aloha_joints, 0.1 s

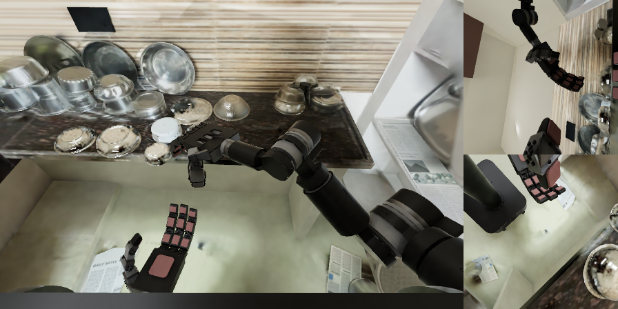R joints 153 -105 -129 -69 28 53 6, 522 106 126, -27 81 -52, 84 -7 -54, 117, tips -36 84 168, 69 211 227, 67 238 202, 64 257 170. L joints 109 87 110 80 -36 13 37, 378 247 35, 75 63 20, -63 77 -8, 117, tips -33 -92 164, 54 -218 212, 49 -245 187, 46 -262 154. Torso joints 76. Base. Camera 110 1 685, 66 1 -75, 0 -100 -1
[1.899, 1.526, 1.914, 1.405, -0.620, 0.226, 0.638, 0.96, -0.033, -0.092, 0.164, 0.054, -0.218, 0.212, 0.049, -0.245, 0.187, 0.046, -0.262, 0.154, 2.667, -1.824, -2.253, -1.196, 0.482, 0.929, 0.102, 1.00, -0.036, 0.084, 0.168, 0.069, 0.211, 0.227, 0.067, 0.238, 0.202, 0.064, 0.257, 0.170, 0.076, 0.000, 0.000, 0.000]

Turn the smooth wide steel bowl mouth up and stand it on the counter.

[1.899, 1.526, 1.914, 1.405, -0.620, 0.226, 0.638, 0.96, -0.033, -0.092, 0.164, 0.055, -0.218, 0.212, 0.050, -0.245, 0.187, 0.046, -0.262, 0.154, 2.667, -1.824, -2.253, -1.196, 0.482, 0.929, 0.102, 1.00, -0.037, 0.084, 0.168, 0.069, 0.210, 0.227, 0.067, 0.238, 0.202, 0.064, 0.257, 0.170, 0.076, 0.009, -0.003, 0.000]
